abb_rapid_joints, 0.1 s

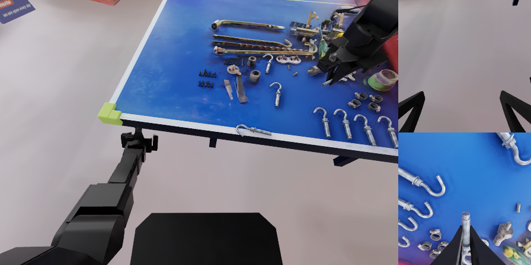R joints -86 48 92 -77 -25 83 28, 572 -326 70, 2 -2 -100, 90 44 1, 9. L joints 15 -6 -1 40 -3 2 1, 606 282 -289, 83 11 -55, 1 -98 -18, 99. Torso joints 151. Base. Camera 219 25 407, 50 0 -87, 0 -100 0
T_ROB_R: MoveAbsJ [-86.0,48.4,92.0,-77.4,-24.7,83.1,27.6], vmax, fine, tool0;
T_ROB_R: g_MoveTo 8.5;
T_ROB_L: MoveAbsJ [14.9,-6.1,-0.8,40.1,-3.4,2.2,1.0], vmax, fine, tool0;
T_ROB_L: g_MoveTo 99.0;
Set_torso [150.5];
Set_base [0.0,0.0,0.0];

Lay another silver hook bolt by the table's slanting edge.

T_ROB_R: MoveAbsJ [-86.8,48.2,95.9,-84.6,17.8,76.7,-17.0], vmax, fine, tool0;
T_ROB_R: g_MoveTo 0.0;
